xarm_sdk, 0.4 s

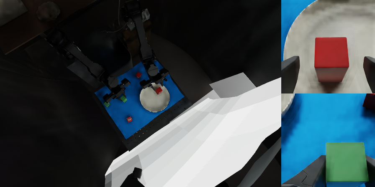R 494 -116 63, 74 9 -67, 12 -99 1, 25. L 566 105 69, 74 -5 -67, -6 -100 1, 54. Camera 681 -114 1046, -15 10 -98, 58 82 0
right.set_servo_cartesian([494.2, -116.5, 63.4, 179.5, -47.8, 7.3])
right.set_gripper_position(244)
left.set_servo_cartesian([566.4, 104.7, 69.1, 179.1, -47.8, -3.0])
left.set_gripper_position(531)

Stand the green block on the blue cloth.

right.set_servo_cartesian([493.6, -116.6, 56.1, 179.4, -47.6, 7.1])
right.set_gripper_position(143)
left.set_servo_cartesian([573.4, 105.0, 63.5, 179.4, -47.9, -3.6])
left.set_gripper_position(532)
